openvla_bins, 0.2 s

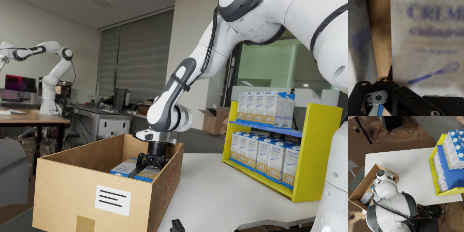R -87 265 745, -15 99 2, 96 15 -24, 87. Camera 359, 12 -99 -7

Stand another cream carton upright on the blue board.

128 127 129 129 129 128 138
